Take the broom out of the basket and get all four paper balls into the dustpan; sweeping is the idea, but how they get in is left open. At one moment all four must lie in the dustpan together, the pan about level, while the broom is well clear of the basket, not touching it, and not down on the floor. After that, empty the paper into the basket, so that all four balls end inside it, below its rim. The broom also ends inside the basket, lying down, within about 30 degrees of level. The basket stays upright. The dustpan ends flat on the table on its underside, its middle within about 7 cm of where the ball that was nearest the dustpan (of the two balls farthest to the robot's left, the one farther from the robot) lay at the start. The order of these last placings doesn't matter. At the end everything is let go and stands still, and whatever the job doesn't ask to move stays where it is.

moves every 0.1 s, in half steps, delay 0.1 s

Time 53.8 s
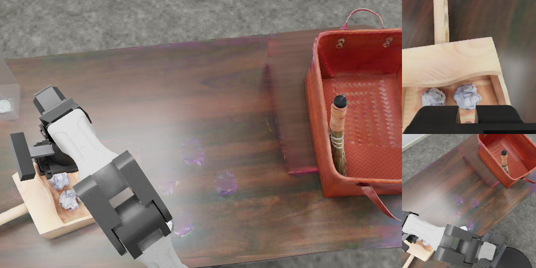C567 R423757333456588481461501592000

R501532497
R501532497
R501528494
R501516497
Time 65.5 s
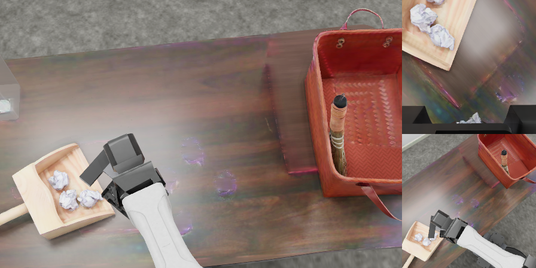C567 R467748308476596516559501580034

R431506545502452511500
R425504554504448514500
R422504556507444514500
R420504557507442514500
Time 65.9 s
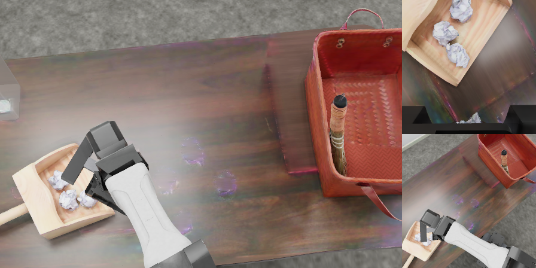C567 R456748314469595507536505593034

R421506554507442514500
R420506553505442516500
R423508550504442514500
R424508548504442514500
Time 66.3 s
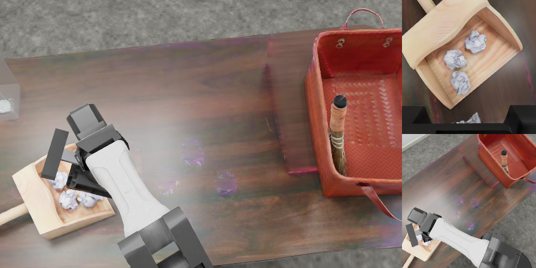C567 R445747322462593501512505599034

R426510541500442512500
R433514532499442510500
R435518528497442507500
R444536517496448505500
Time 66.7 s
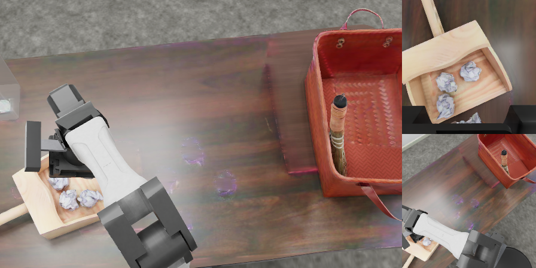C567 R433746331456590493485500599034

R455548508495458503500
R473550496494470502500
R483550489493482500500
R486546493494488499500
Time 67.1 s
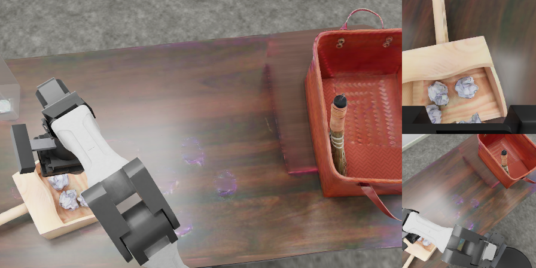C567 R426751334456588484466500594034

R487546494497492499500
R486548497497494499500
R488546500
R492544498
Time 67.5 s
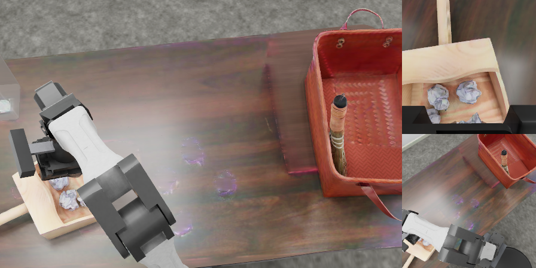C567 R424753333456588481462501592034

R493546497
R496550493
R497554492
R499552491
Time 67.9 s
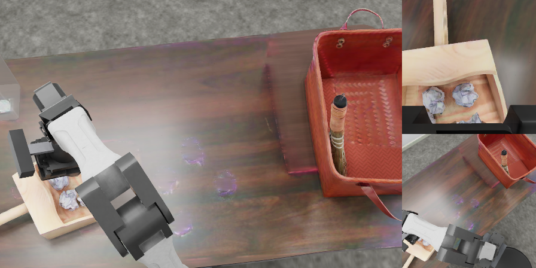C567 R423755334456588482461500592034

R499546491
R500540493
R502538492
R502536492
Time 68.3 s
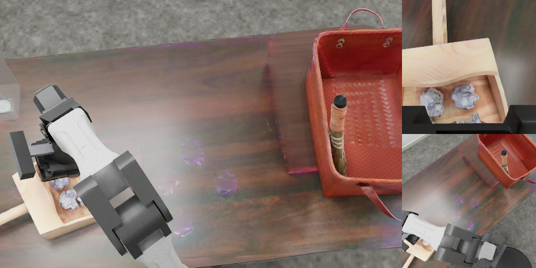C567 R423756334456588482461499592034

R502536489495500496500
R503532491495500496500
R501520494
R498506501
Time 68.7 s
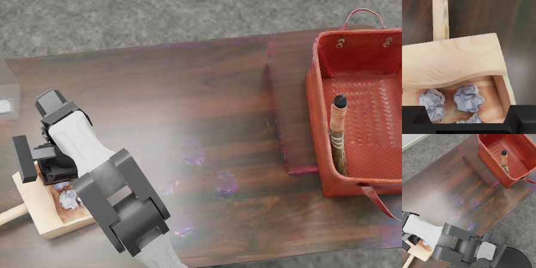C567 R423761332457588479461503592034

R498498504
hold
hold
hold
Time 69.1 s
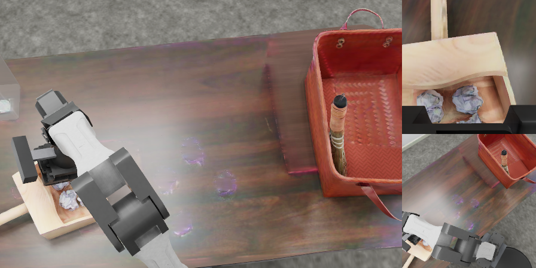C567 R423761333457588480461502592034

hold
R502498499500500500515
R502498499500500500515
R502498499500500500509
hold
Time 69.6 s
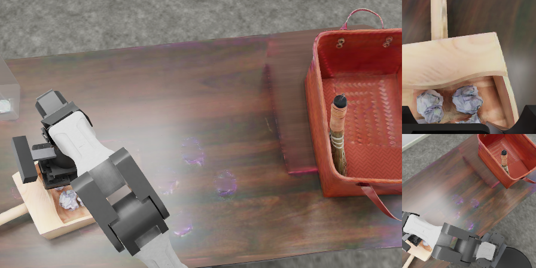C567 R423761333457588480461502592051

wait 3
R504486499
R508476502
R517450508502504499500
R528426513503506501500
R541406533510514501525
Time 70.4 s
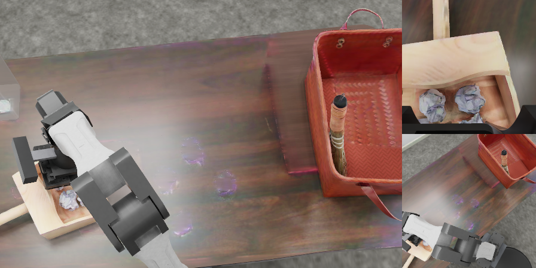C567 R424760332458588478461504592049

R555392555518522502525
R569406569524532501515
R577428574527538497500
R563452557520532494500
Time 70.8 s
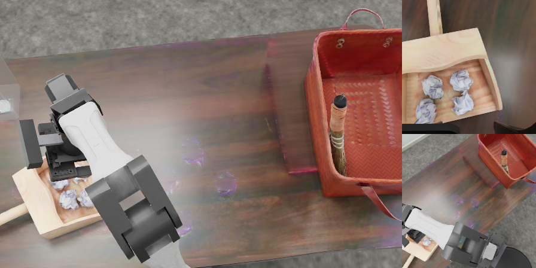C567 R430750338454588488470497595075

R564464558521536496500
R569466562524540496500
R563468557524536496500
R569460562527540497500
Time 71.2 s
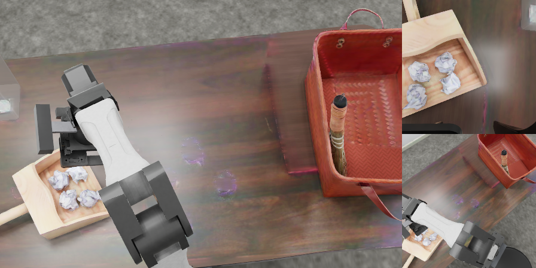C567 R438746345455589501484491598075

R572456565529542497500
R562462555525536498500
R572460558528540499500
R577458559529542497500
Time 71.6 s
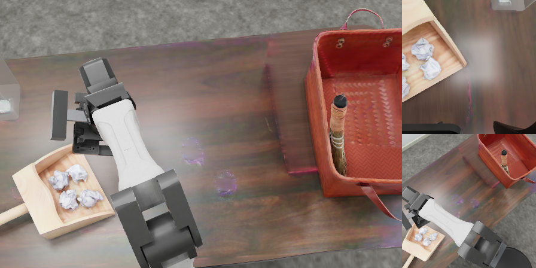C567 R446743351457589516500482598075

R567462547525536498500
R574456552528540499500
R581454550529544500500
R570460540526536500500
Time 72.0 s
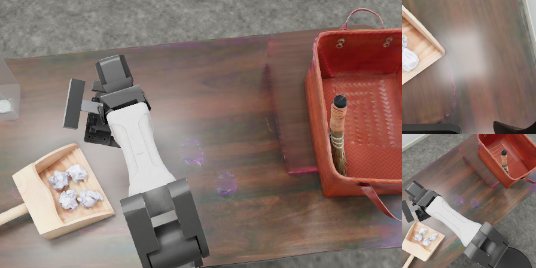C567 R455741357461587530516474595075

R578456542526540500500
R583452543529544500500
R569458536526536500500
R581454533529542500500
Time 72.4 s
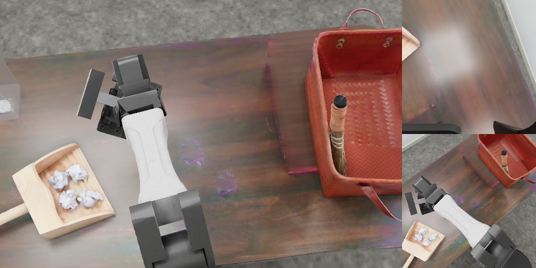C567 R465738361466583544532466589075

R587452534530544502500
R572458527524538501500
R581452528527542501500
R586450525530544502500
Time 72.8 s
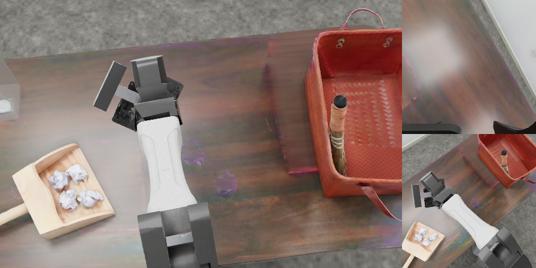C567 R474735364474579556546459579075

R601448520533550502500
R613446519535554503500
R611444516538556504500
R608444511540554503500
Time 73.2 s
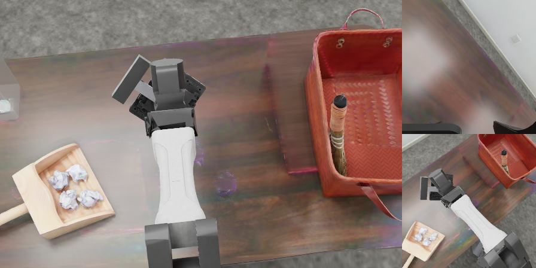C567 R487731365486572568561452563075

R607442506540554503500
R609442503541554504500
R609440498541556504500
R609442491541556504500
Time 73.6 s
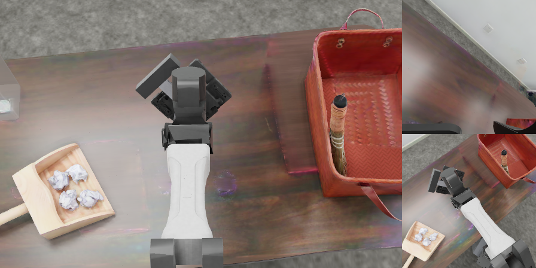C567 R501728365502561579574446540075

R604444484542554506500
R603444478544554505500
R601446472544552505500
R599444469545552504500
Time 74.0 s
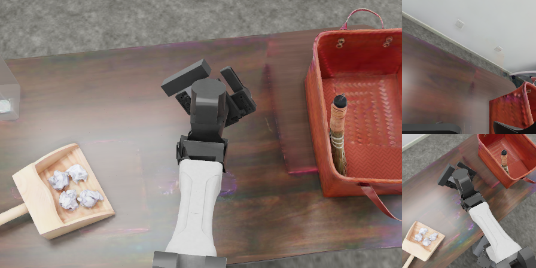C567 R514725362520549585582444513075

R598444464545552504500
R597444458545552504500
R594446453548550504500
R590448448548550504500
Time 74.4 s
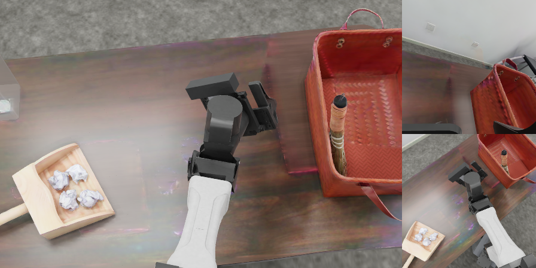C567 R529721355540533585583447482075

R587448443550550503500
R583448441549550501500
R561452455540538500500
R556454454538534499500
